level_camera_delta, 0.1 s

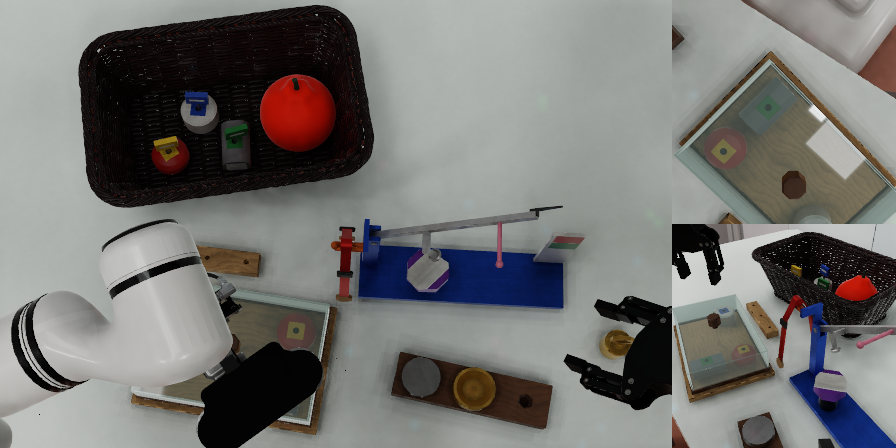R 231 853 154, -65 64 40, 53 0 85, 51. L -129 881 166, -8 99 11, -81 0 -58, 48. Camera 1025, 0 96 29, 100 0 0

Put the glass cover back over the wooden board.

R500500500500500500501 L494493501500500501501
